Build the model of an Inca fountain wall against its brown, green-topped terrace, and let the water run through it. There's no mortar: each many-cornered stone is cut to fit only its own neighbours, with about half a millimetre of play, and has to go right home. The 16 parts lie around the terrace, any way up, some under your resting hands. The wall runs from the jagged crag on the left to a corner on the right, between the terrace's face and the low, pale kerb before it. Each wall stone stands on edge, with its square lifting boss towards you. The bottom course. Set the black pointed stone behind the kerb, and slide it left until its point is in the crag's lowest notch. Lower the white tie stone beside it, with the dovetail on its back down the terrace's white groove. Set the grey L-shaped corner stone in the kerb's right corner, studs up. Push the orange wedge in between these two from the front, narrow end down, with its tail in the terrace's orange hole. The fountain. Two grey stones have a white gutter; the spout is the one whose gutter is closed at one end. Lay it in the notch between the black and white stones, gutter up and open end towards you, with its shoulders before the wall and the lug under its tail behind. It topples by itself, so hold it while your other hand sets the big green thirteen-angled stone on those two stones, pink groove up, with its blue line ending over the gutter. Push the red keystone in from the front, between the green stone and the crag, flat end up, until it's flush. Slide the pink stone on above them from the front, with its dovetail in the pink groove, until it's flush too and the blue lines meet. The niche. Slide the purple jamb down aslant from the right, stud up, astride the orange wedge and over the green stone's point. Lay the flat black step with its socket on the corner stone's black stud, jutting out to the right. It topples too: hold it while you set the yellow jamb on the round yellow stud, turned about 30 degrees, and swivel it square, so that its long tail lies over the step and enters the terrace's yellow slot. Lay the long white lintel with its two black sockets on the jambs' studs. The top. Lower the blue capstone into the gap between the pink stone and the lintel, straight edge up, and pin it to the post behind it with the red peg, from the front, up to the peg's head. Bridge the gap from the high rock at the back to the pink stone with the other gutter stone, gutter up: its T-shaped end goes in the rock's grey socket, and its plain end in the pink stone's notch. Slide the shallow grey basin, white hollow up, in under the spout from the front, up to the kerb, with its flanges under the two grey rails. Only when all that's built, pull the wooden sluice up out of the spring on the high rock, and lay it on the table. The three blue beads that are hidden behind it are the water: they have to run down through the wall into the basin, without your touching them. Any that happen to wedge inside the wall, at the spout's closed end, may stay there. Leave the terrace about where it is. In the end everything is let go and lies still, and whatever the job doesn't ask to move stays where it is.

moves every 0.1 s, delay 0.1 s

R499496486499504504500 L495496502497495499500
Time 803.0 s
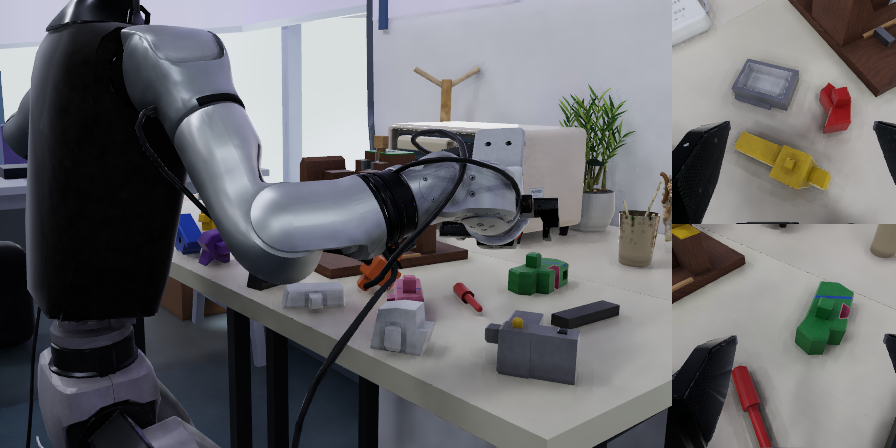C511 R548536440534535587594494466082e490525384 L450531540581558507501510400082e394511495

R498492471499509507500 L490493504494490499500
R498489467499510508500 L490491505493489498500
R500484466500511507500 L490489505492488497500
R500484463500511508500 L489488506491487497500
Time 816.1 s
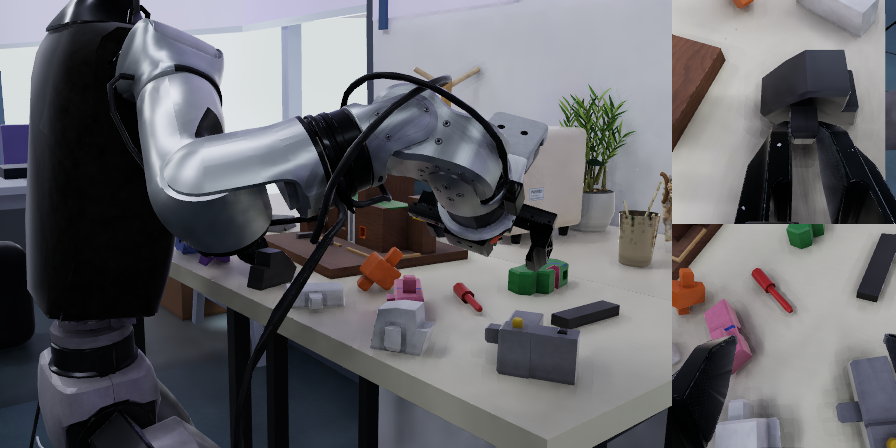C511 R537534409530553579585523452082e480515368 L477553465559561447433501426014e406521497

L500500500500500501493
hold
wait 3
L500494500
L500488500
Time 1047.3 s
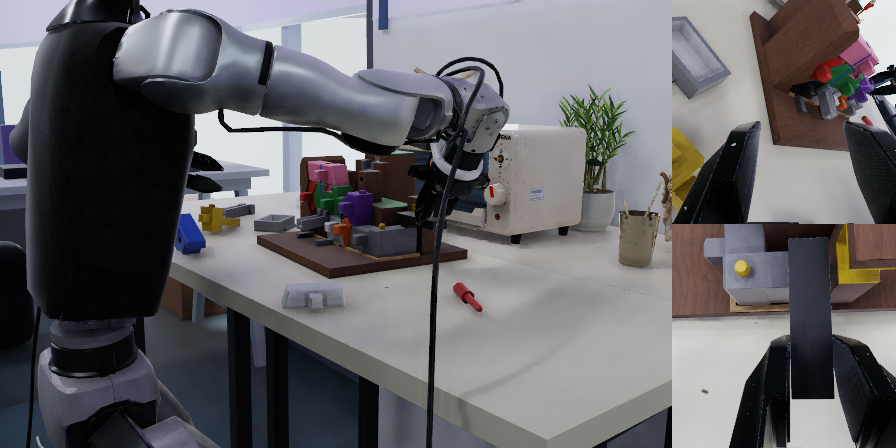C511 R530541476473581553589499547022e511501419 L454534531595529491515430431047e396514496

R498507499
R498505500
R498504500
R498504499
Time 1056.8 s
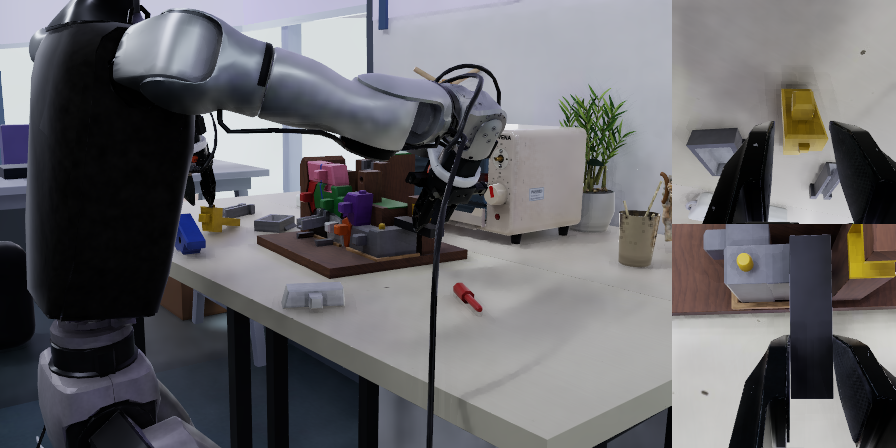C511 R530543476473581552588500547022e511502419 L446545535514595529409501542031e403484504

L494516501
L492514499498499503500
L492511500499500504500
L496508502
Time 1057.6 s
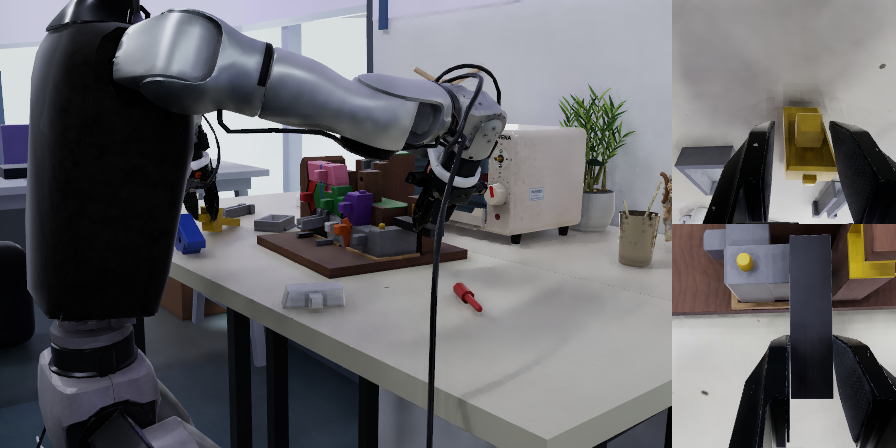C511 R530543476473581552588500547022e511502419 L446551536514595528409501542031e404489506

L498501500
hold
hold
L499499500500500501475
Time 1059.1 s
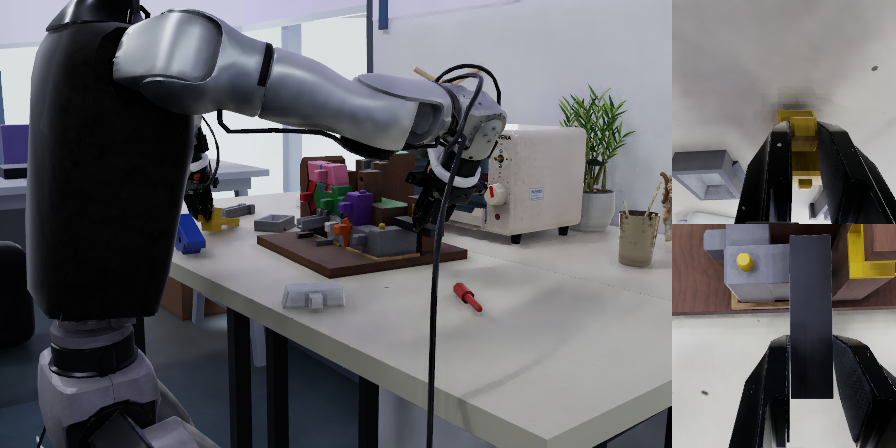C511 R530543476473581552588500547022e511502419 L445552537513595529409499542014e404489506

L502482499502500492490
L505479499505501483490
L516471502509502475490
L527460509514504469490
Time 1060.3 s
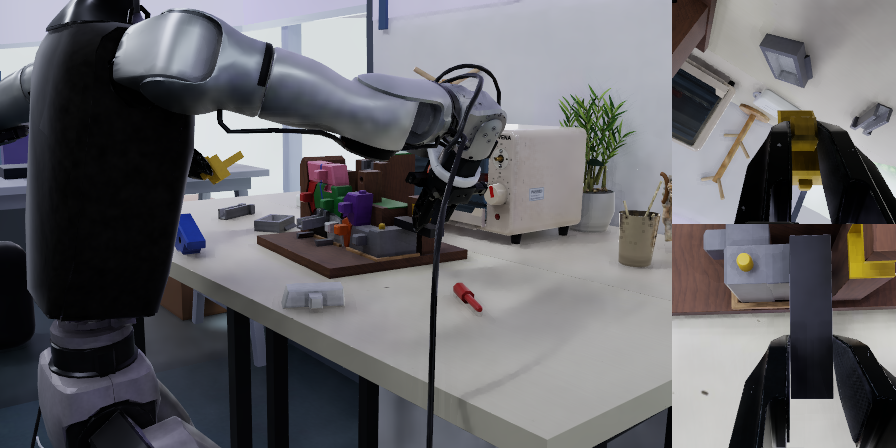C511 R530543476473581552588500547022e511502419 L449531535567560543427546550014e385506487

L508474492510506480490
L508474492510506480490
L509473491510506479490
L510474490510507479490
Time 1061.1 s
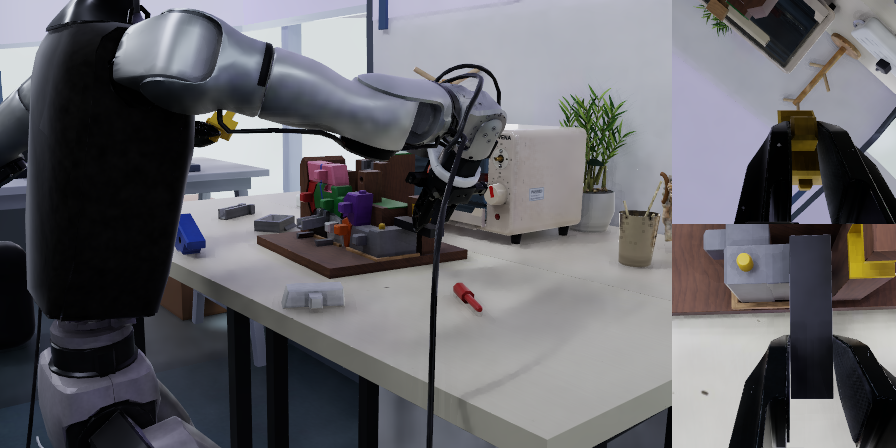C511 R530543476473581552588500547022e511502419 L454514529591511539463563569014e387519477

L514476482509508480490
L515476481509508480490
L517476478509509480490
L519476476508509480490
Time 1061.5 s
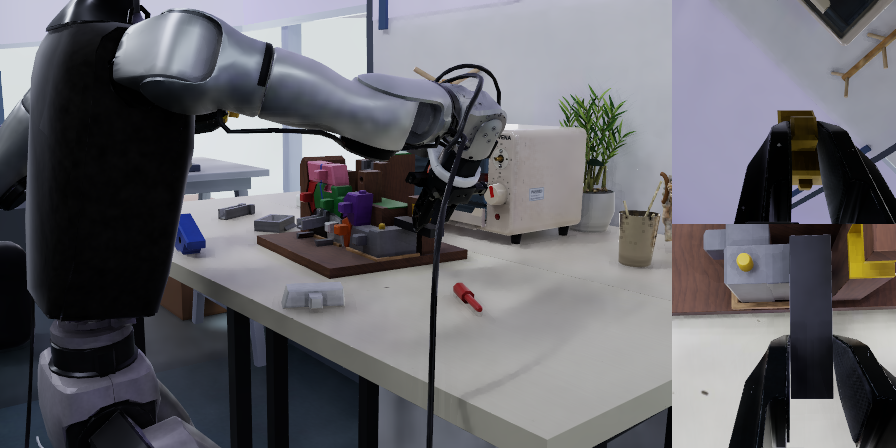C511 R530543476473581552588500547022e511502419 L459506524593484532484562577014e392526475

L523477472507509481490
L525477469506509481490
L520483474505508487490
L522488472502507490490
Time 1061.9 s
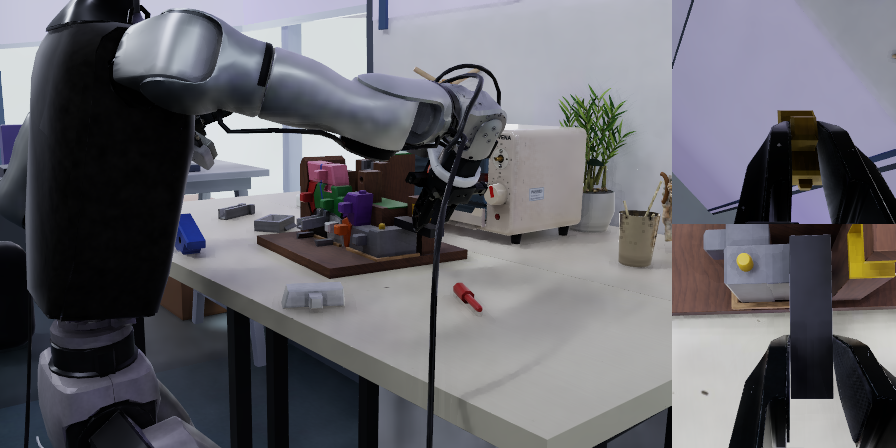C511 R530543476473581552588500547022e511502419 L466498517589460522505557582014e400532473

L526490469500507492490
L530489464499508492490e515509495
L522492473500507495490e506503499
L523498473497507500490
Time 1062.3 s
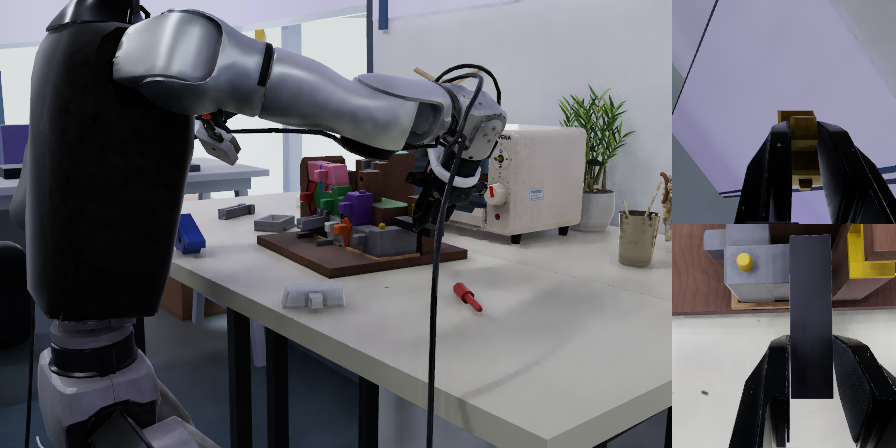C511 R530543476473581552588500547022e511502419 L474495509586452516515556581014e405536472

L526501471494506503490
L530503465493507506490
L531508464492509511490e508502506
L531512465492509516490e507500514
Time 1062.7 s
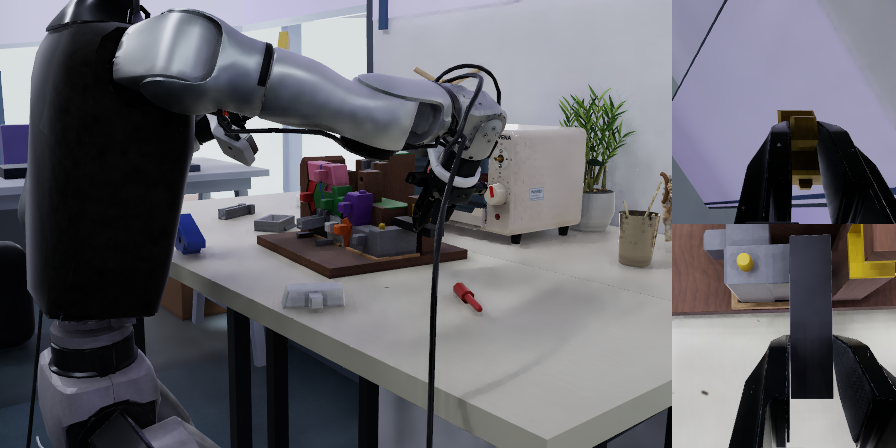C511 R530543476473581552588500547022e511502419 L484497500590460515515564576014e409537473

L528516468492510519490
L524516470492510519490
L521518473494510520490
L519518475495510521490
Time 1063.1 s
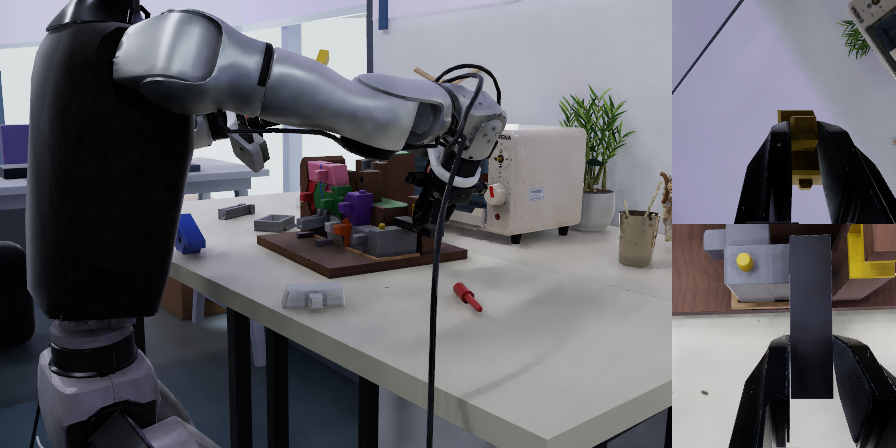C511 R530543476473581552588500547022e511502419 L492502494598481511505570571014e412536479

L516519477496511521490
L515521479497511522490
L514523481499510522490
L513522482500510522490
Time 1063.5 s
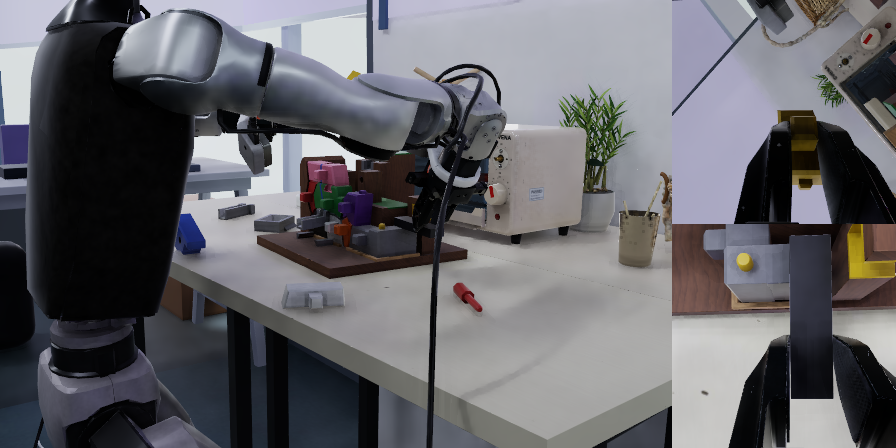C511 R530543476473581552588500547022e511502419 L498508489600507503494571570014e418533489

L511523483502511523490
L510523484503511523490
L510523486504511522490
L509523487505511521490
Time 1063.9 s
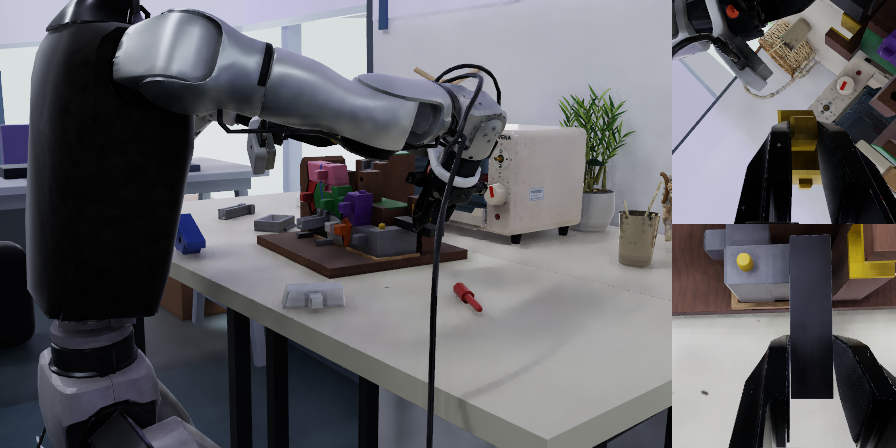C511 R530543476473581552588500547022e511502419 L503515485593535493482563575014e427525499

L508523489507511521490
L507523490508512520490
L506522491510512519490
L505522492511512519490
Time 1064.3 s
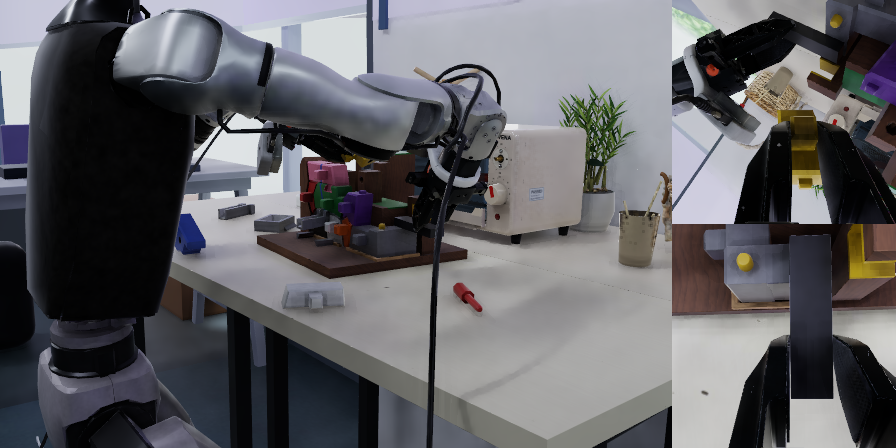C511 R530543476473581552588500547022e511502419 L506521484584554488479551583014e434519503

L505521492512512518490
L505521494512512517490
L504520495514512516490
L504518496514512514490
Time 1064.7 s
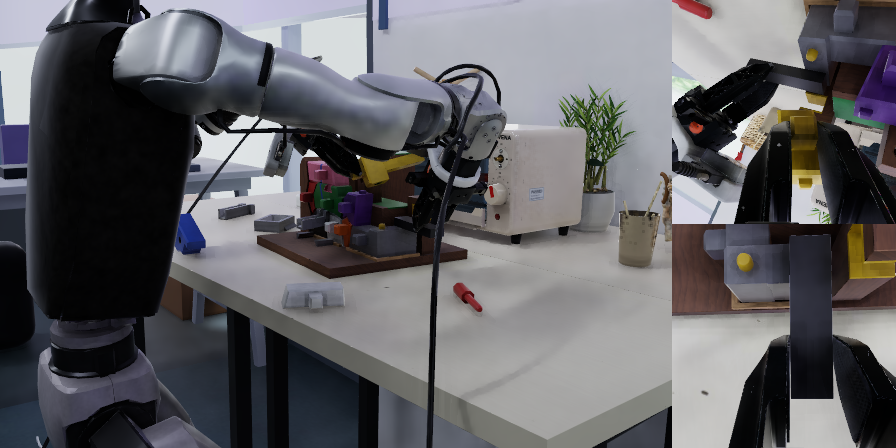C511 R530543476473581552588500547022e511502419 L509527483570571489481533592014e442512505

L502512496510509509490
L502510497509508508490
L503508498509508506490
L504507498511509506490
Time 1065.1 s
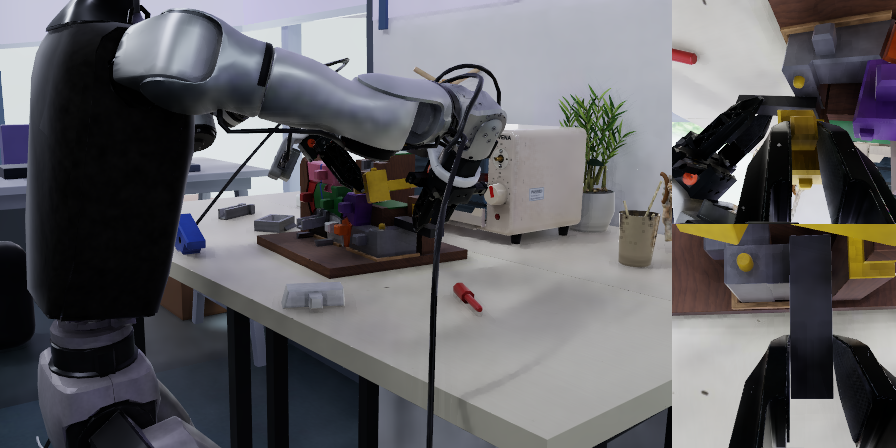C511 R530543476473581552588500547022e511502419 L510532482559580492488519597014e448508505

L502505499507506504490
L503504498507506504490
L504504499508507504490
L505505499511509504490
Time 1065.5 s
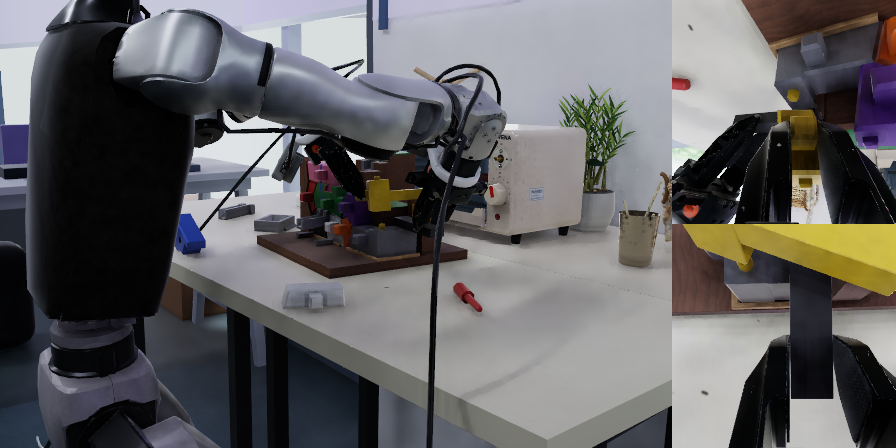C511 R530543476473581552588500547022e511502419 L510534482553584495494509599014e452505503

L503504500509507503490
L502501499505504502490
L502498498
L503497497
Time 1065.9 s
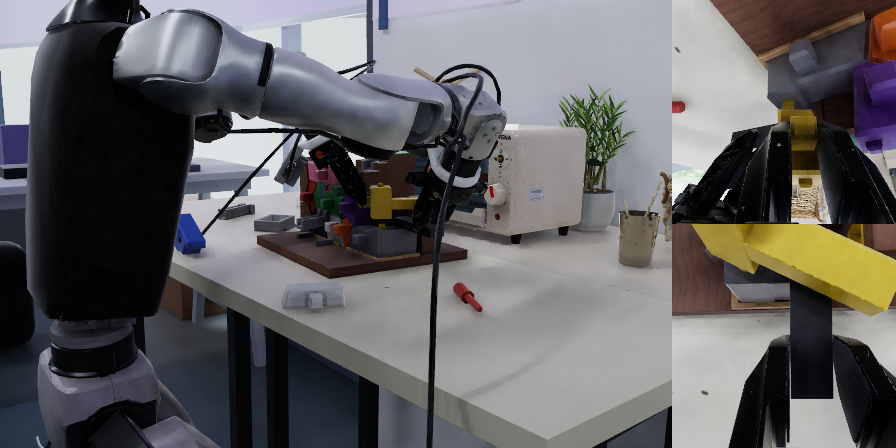C511 R530543476473581552588500547022e511502419 L511536483549587500499501600014e454504502

L503497496
L502496496
L502497497
L501498498
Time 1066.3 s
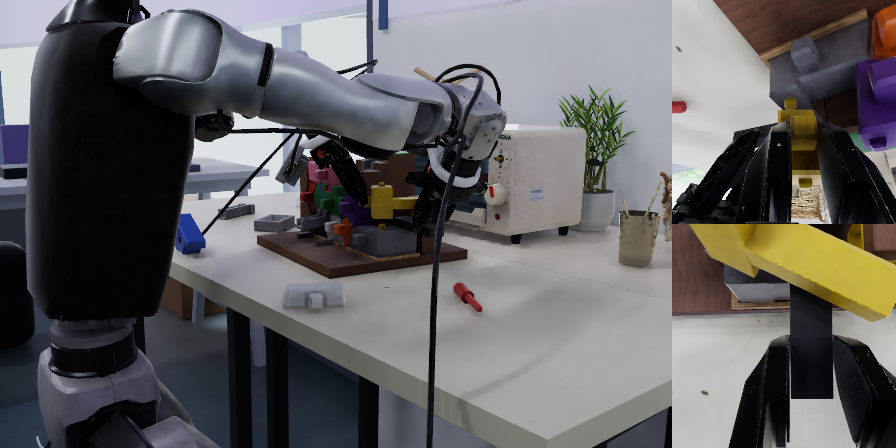C511 R530543476473581552588500547022e511502419 L511536482549587500500500600014e455503502

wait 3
L500501500
L500503499
L500504499500501501490
L499506499
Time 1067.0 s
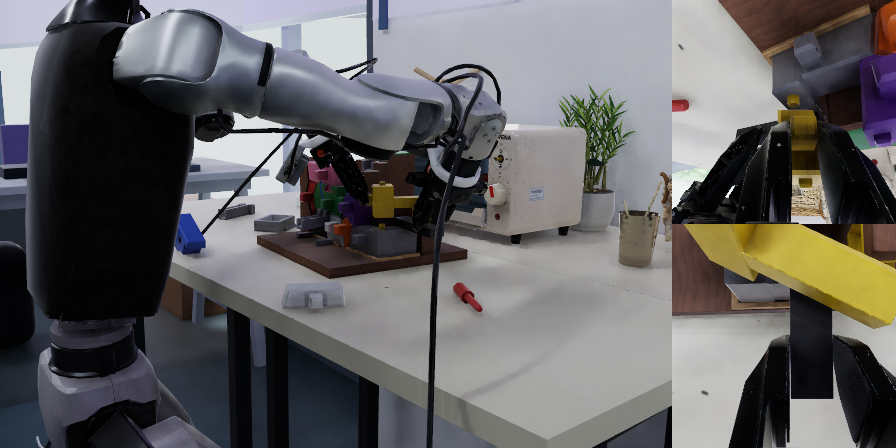C511 R530543476473581552588500547022e511502419 L511536482550586499501500600014e455503502

L498506500
L499506501
L499506500
L499506500
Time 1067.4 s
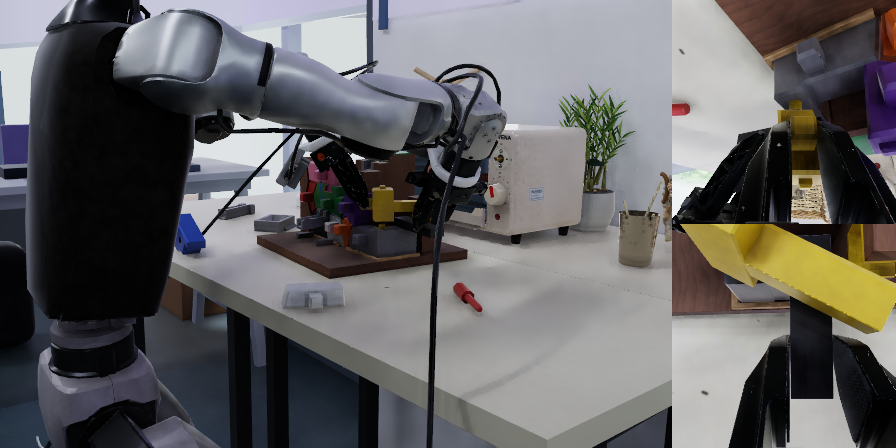C511 R530543476473581552588500547022e511502419 L511537481550587499501500600014e455504501

L499506501
L499505500e499498502
L499506501501500501490e499498501
L499508501
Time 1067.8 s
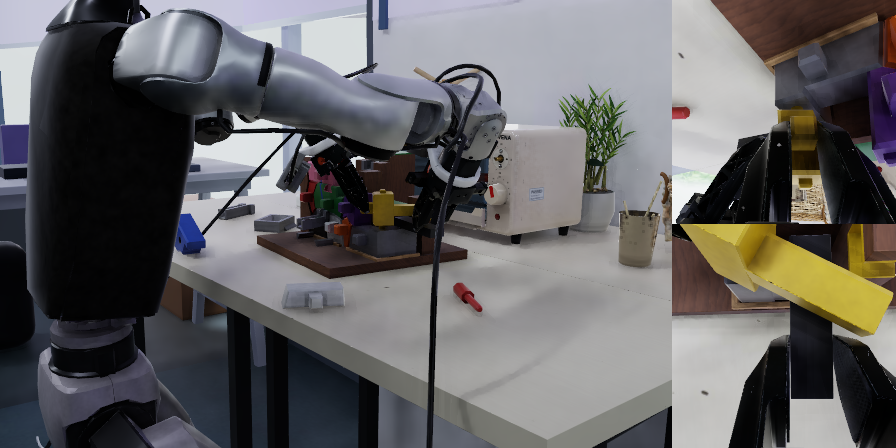C511 R530543476473581552588500547022e511502419 L511538481550587499502501600014e455504501

L499507501
L498507501
L497507501
L497507501
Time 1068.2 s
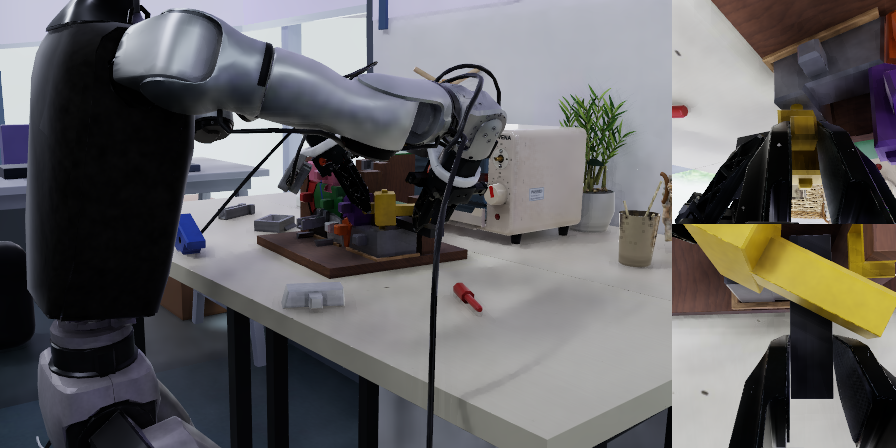C511 R530543476473581552588500547022e511502419 L512538481551586499501500600014e455504501

L497507501
L497507501
L497507501
L496507501
L496506502
L496505503
L496505503
L495504503
L495504503
L495503502
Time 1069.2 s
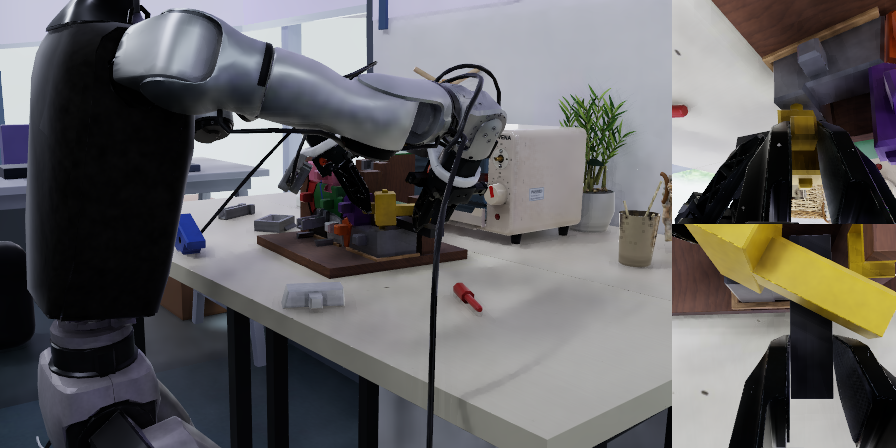C511 R530543476473581552588500547022e511502419 L512538482551586499501500600014e455504502

L495502502
L495502501
L496501501
L496501500
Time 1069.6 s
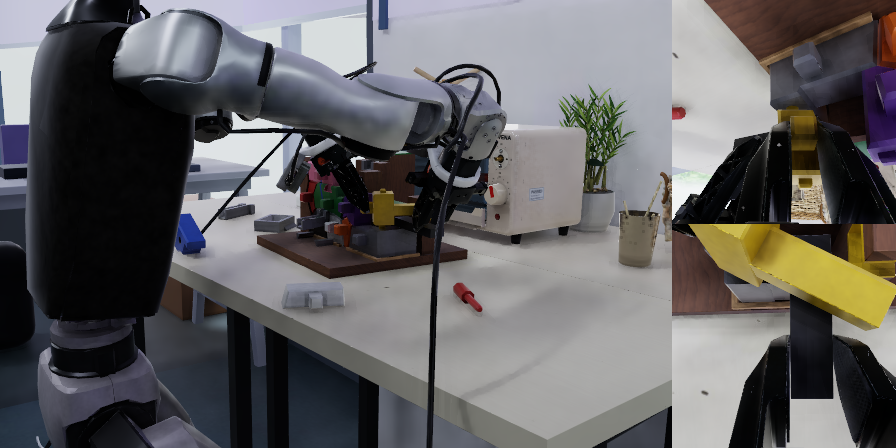C511 R530543476473581552588500547022e511502419 L511538482550587500501499600014e455504502

L497502499
L499503499
L499505499
L500507500
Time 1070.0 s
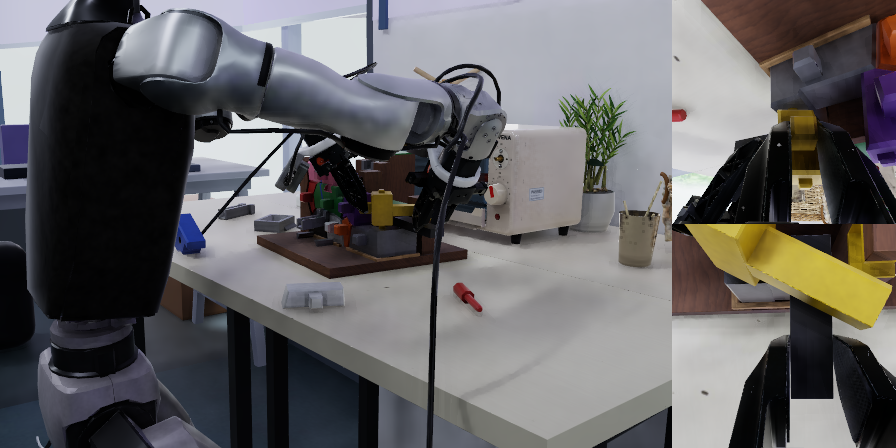C511 R530543476473581552588500547022e511502419 L511538482549587500502499600014e455504502

L499507501
L499505501
L499503501
L499502501
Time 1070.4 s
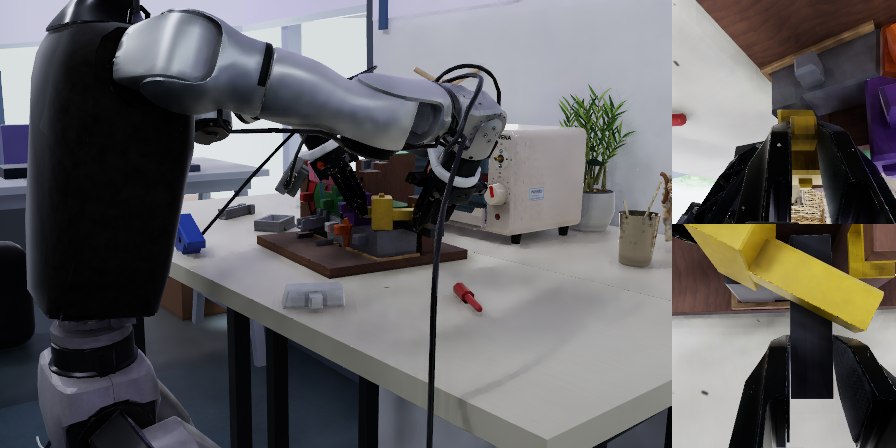C511 R530543476473581552588500547022e511502419 L511540482549587500502499600014e454504502

L499502501
L499502501
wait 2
L500500500500496501490
L500500499500492501490
L500500498500488502490
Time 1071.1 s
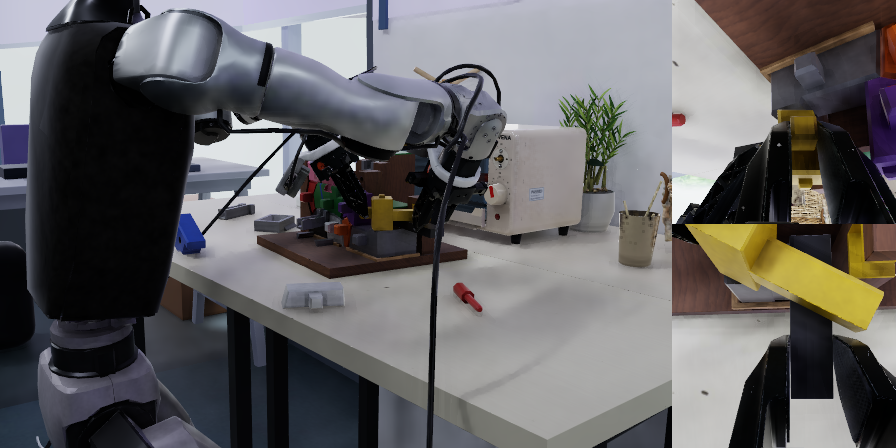C511 R530543476473581552588500547022e511502419 L511540482549587501500499600014e455505501

L501499498500487501490
L501499498500487501490
L500500498499487500490
L500500498499486500490
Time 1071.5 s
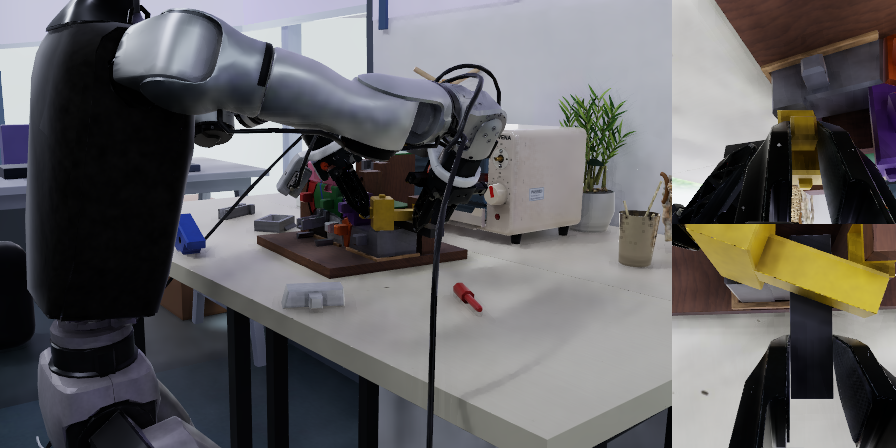C511 R530543476473581552588500547022e511502419 L511540481547588507487499599014e456505500

L501500498499486500490e502496500
L501500498500486500490e503493500
L500500498500486500490
L500500498499486500490
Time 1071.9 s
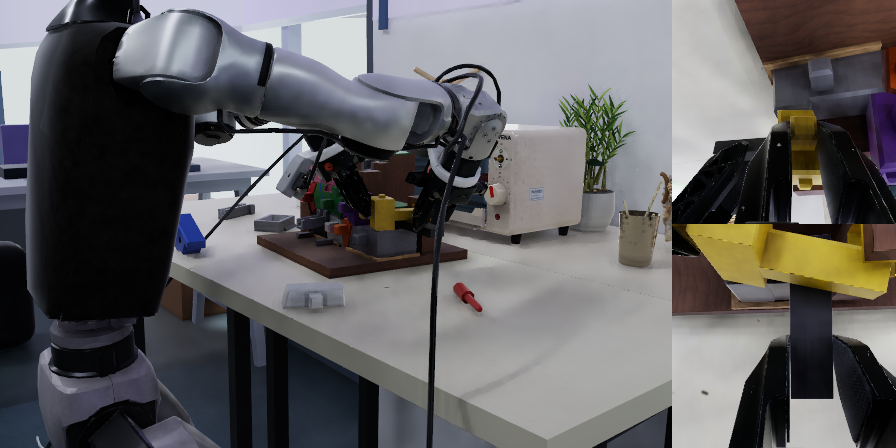C511 R530543476473581552588500547022e511502419 L511540480545588514472499596014e457505500

L500500498499487500490
L500500499499488499490e503492500
L500500499500490499490e503489501
L500501499500491500490
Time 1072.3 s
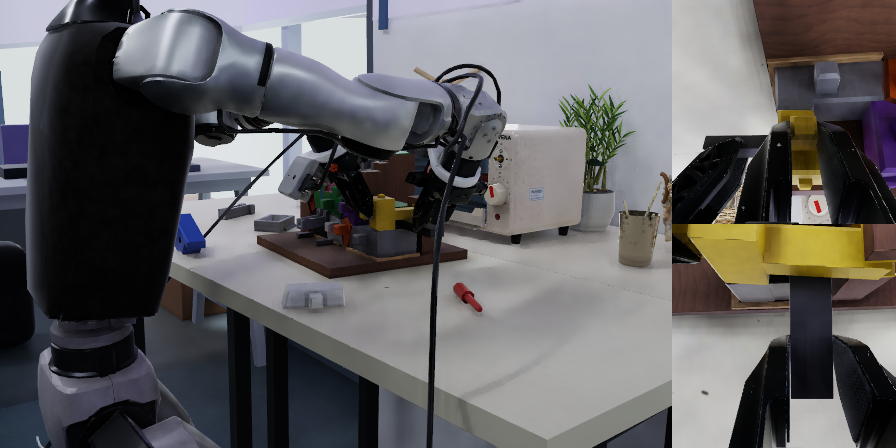C511 R530543476473581552588500547022e511502419 L511540480543588520459499591014e458505499

L500500499500492500490
L500500499500492500490
L500500499500492499490e503490500
L500500500500495499490e502490501
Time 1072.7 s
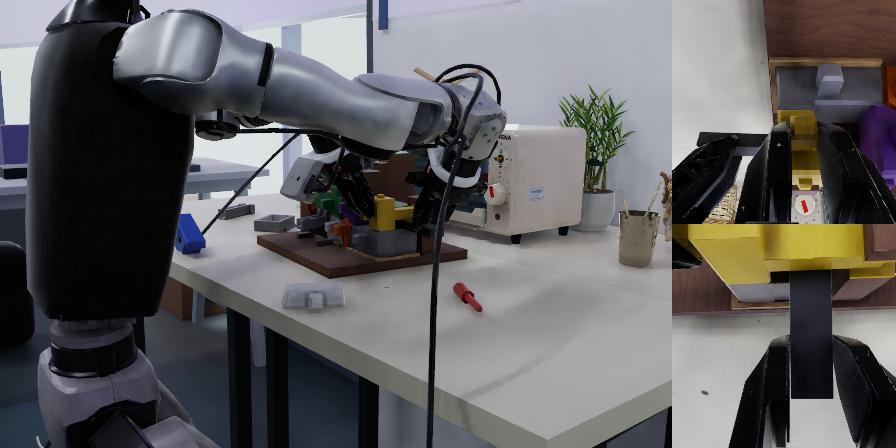C511 R530543476473581552588500547022e511502419 L511540479542588524451499587014e459503498

L499500501500497500490
hold
hold
hold
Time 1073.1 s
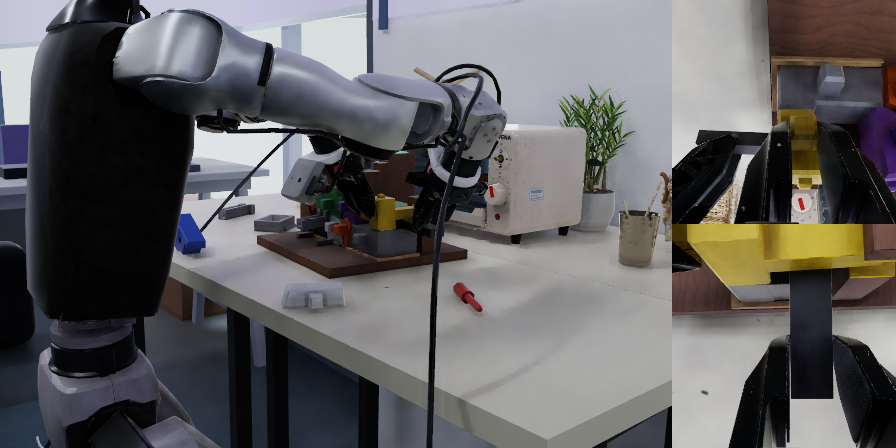C511 R530543476473581552588500547022e511502419 L512540479542587526449499586014e459501498

hold
R501499500
R501500500500500500520
R501500500500500500520 Le500494501
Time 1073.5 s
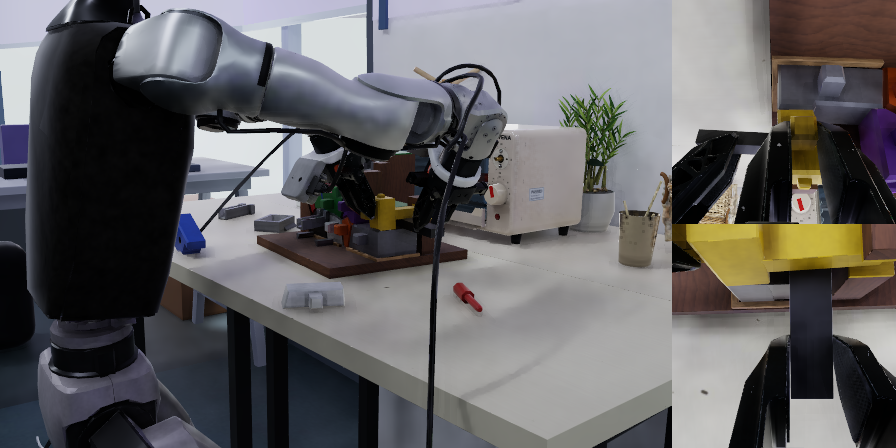C511 R530543476473581552588500547024e511502419 L512540479542587525449500586014e459501499

R500499501500500500515 Le500494501
hold
hold
hold
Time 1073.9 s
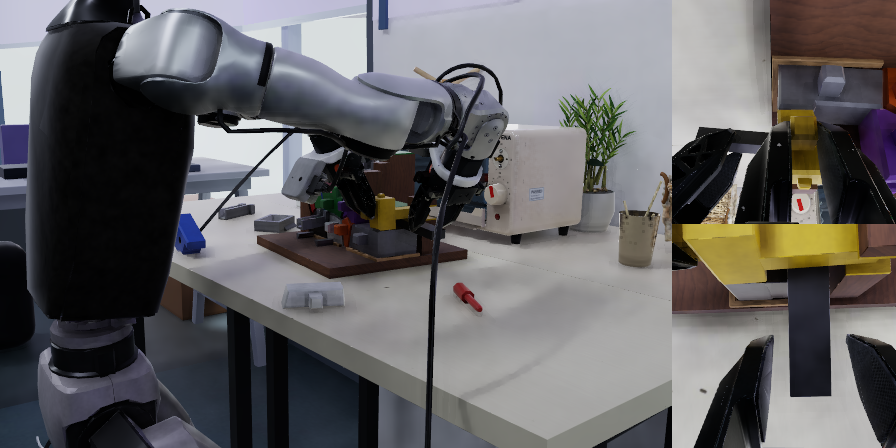C511 R530542476473581552588500547040e511502419 L512540479542587525449500586014e460499499

hold
L500501501
L501500500501501499490
L501500500501501499521
L501500500501501499521e500493501
L502500498500502499516e501493501
L502499496
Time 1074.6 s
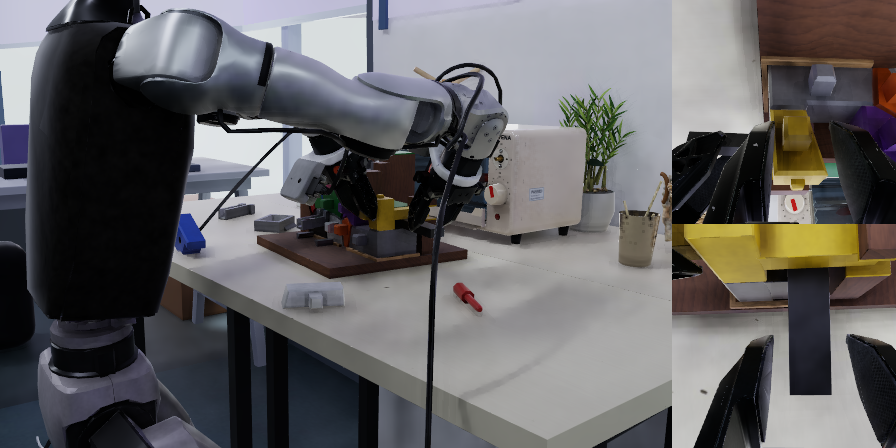C511 R530542476473581552588500547040e511502419 L511540480541587528448498585032e459499499

L501500495
L501499497
L501499498
R501497498
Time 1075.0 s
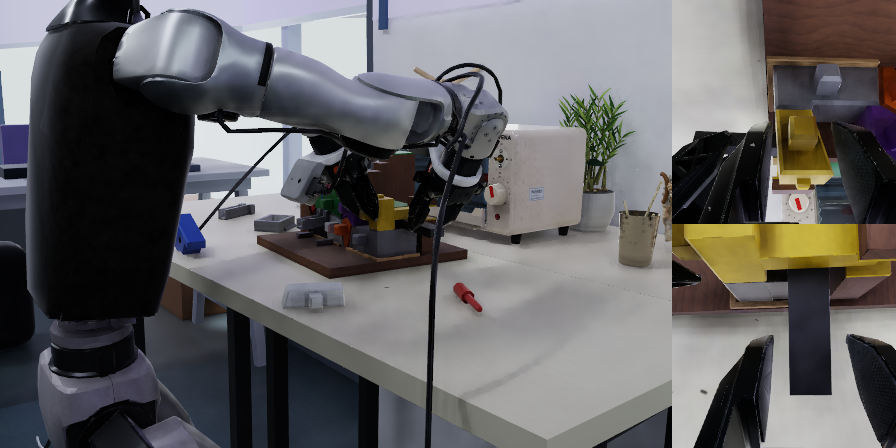C511 R530542476473581552588500547040e511502419 L511540479542587526449499586033e460498499

R502494496
R505484489 L499497499
R508478485 L498495499
R508476485 L497494499e500485501
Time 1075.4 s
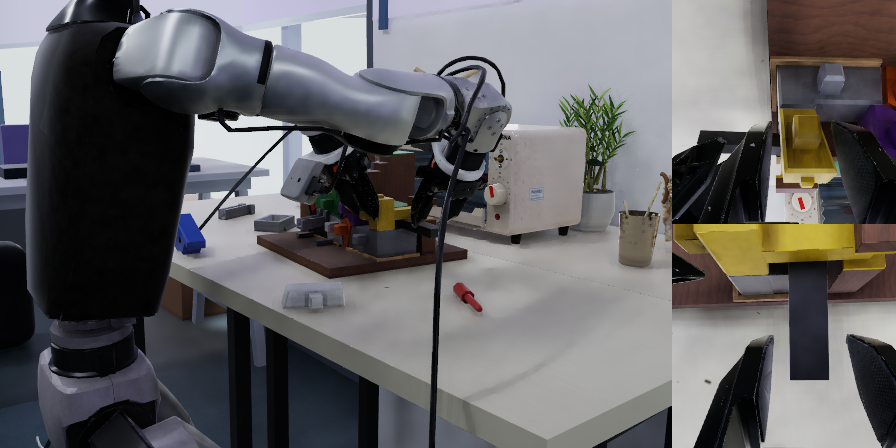C511 R532538473474582551589499546040e511500417 L511539478542587525450499587033e460496499

R503484493 L498495501e501483501
R501492497 L495494499
R500497499 L493494497
R501497499 L494490497
